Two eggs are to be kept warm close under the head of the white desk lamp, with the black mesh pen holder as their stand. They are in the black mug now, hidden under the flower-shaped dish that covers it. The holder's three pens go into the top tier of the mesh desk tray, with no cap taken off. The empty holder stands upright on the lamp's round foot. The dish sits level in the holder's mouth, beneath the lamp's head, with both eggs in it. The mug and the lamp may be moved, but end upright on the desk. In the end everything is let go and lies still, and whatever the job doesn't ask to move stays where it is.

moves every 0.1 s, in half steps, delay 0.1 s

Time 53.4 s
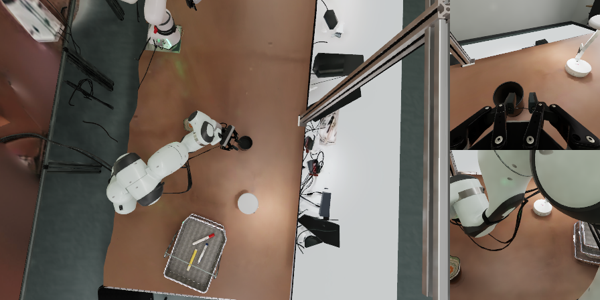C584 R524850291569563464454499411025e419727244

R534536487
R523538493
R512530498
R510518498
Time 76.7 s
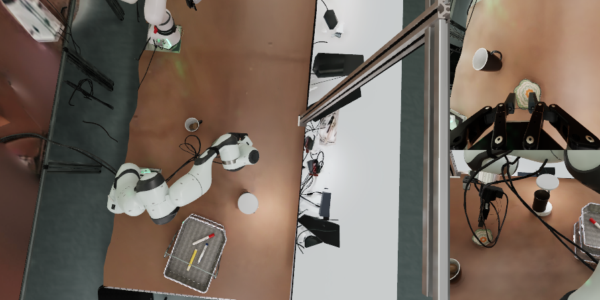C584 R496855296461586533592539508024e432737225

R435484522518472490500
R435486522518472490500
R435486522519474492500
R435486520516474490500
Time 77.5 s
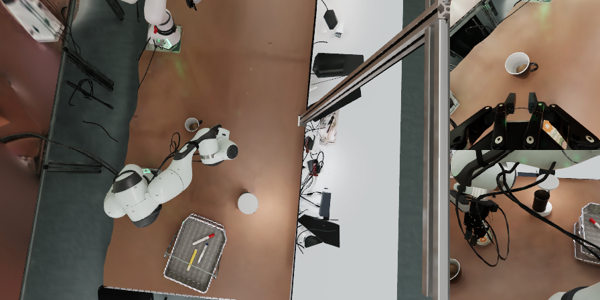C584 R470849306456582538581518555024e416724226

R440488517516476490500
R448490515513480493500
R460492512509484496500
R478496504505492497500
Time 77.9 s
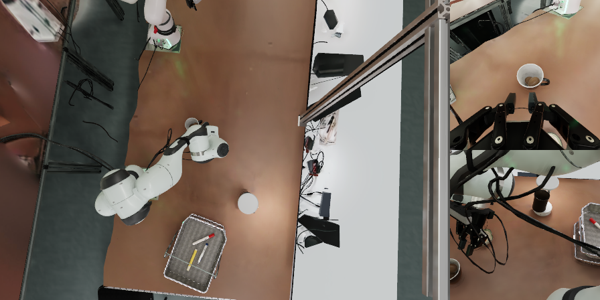C584 R458847310454580539571506570024e408720229

R480496502504492497500
R478496503505490497500
R477496507506492499500
R482498502504494499500
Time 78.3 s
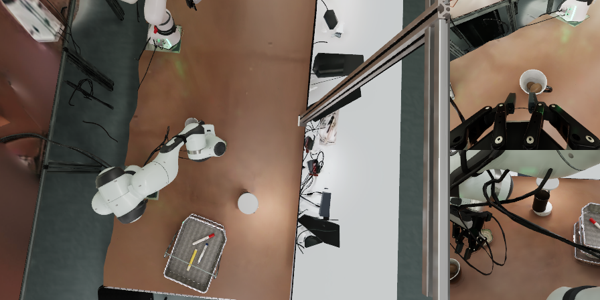C584 R454846311454579539566502575024e404718230

R484498501504494499500
R484498501504494497500
R482498502502494498500
R482498502502494498500
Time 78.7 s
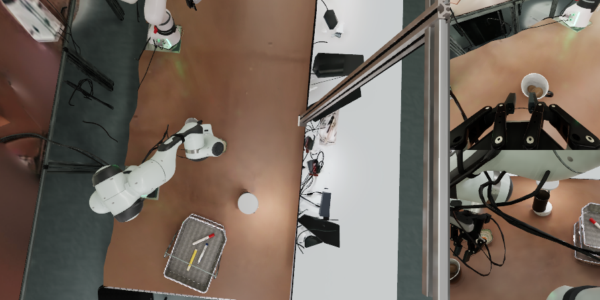C584 R452845312453579540563498578024e402717232

R490498500
R495502495
R497502496
hold
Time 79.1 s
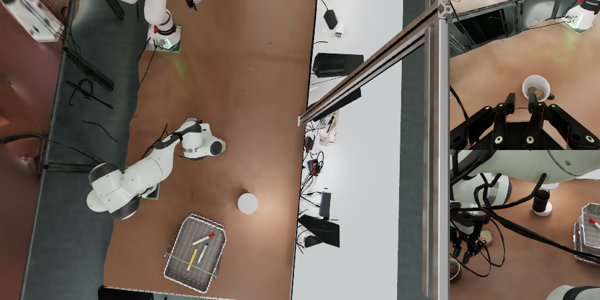C584 R450845313453579539561497579024e400717234

hold
R482520512
R468538523
R463552528
R468550525
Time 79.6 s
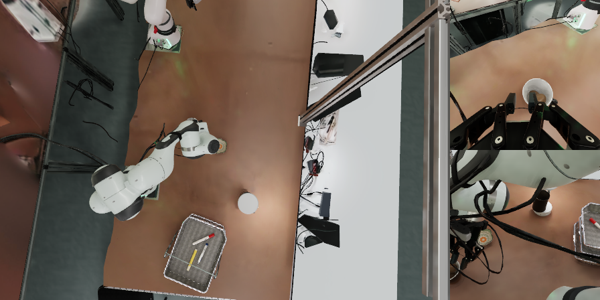C584 R446850316453579539561497579024e403718232

R481546518
R486546511
R496528503
R498516500
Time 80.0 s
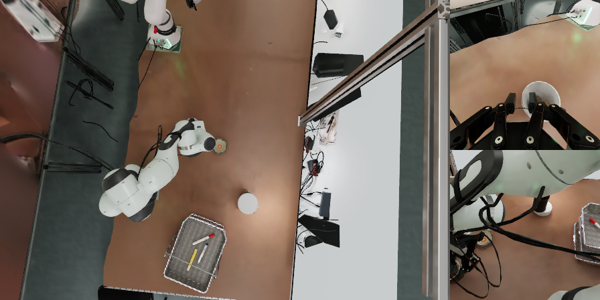C584 R441859319453579540561497579024e411721230

R500512500
R498512502
R498510500
R500506498498500500476
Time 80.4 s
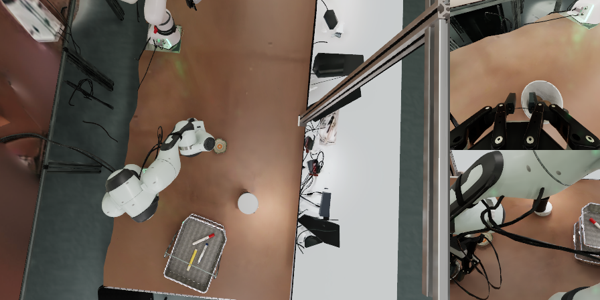C584 R441861320453579540561497579024e413723229

R500504498498500500476
R500502500500500500477
R502502500500500500484
R500502500500500500491
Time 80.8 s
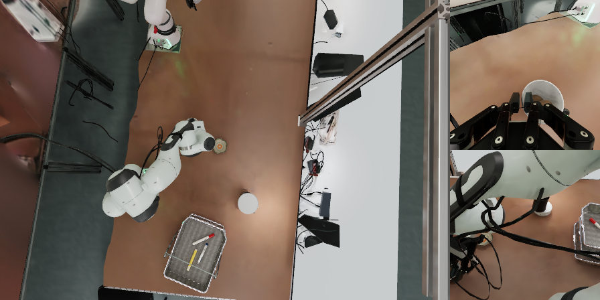C584 R441861320453579539561497579006e414723229

hold
R500474500
R500446500
R500450500
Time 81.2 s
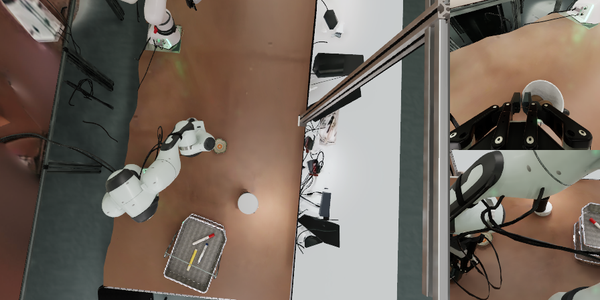C584 R441859320453579539561497579004e413722229

R498478500
R496502501
hold
R502498502
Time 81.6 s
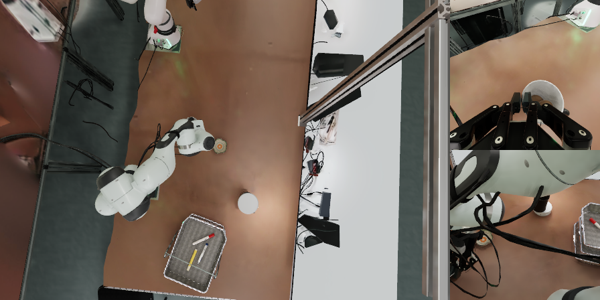C584 R441855319452579539561498579004e407719231

R501496504
hold
hold
hold
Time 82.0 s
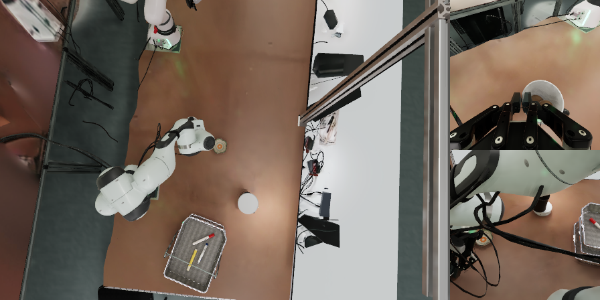C584 R441855320453579539561497579004e406719232

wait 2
R519490484495498495496
R540480467488494492496
R550472457486492491496
R547472462488494492496
R547480460488494490496
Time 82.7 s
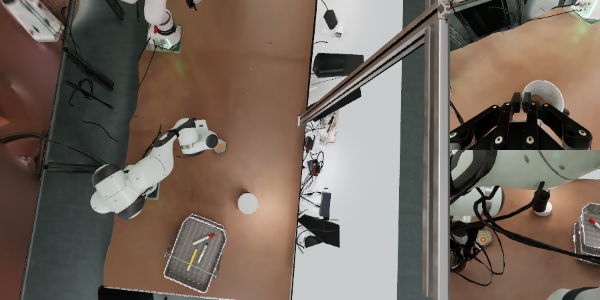C584 R449850313456584531558500582004e402717234

R548482457486492491496
R549484461486494491496
R551486459488494490496
R551490459488492490496
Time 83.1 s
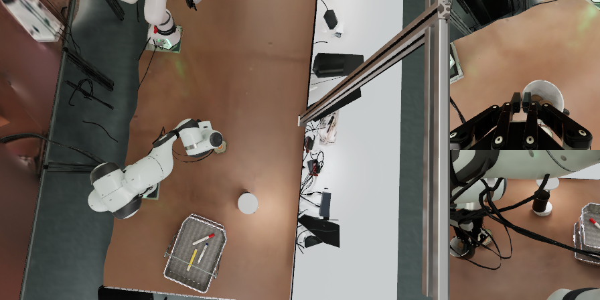C584 R459847304461590521554504584004e401717234

R551492459486492491496
R551496461486494491496
R552500463488494490496
R553502460488492490496
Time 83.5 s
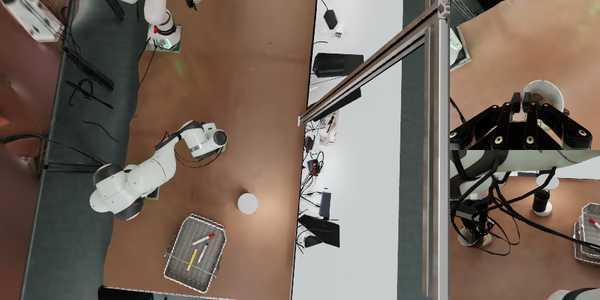C584 R470845295467594510550508586004e403718233

R553504460486492491496
R553506460486494491496
R553508460485494489496
R551510461488492490496
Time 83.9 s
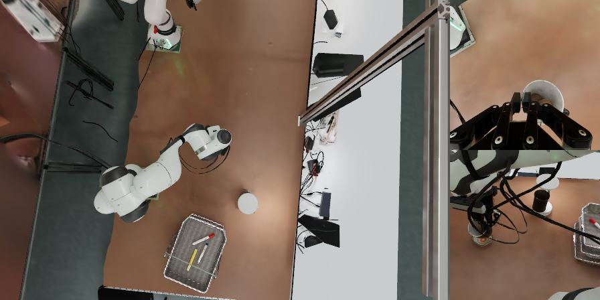C584 R481846286474597499546513588004e408720231

R551514461488492490496
R552518463488494490496
R553520462488494490496
R547520470488494492496
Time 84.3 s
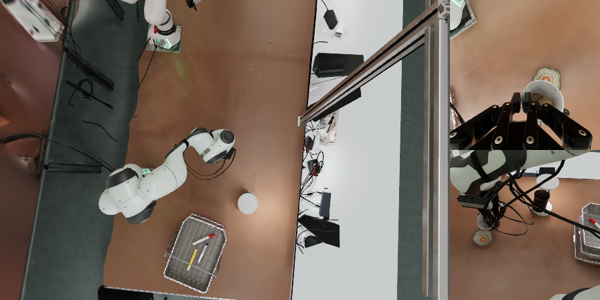C584 R492848277481598489543519588004e413722229

R541520473490494492496
R530516479493494493496
R516510490495498495496
R515508493497498496496
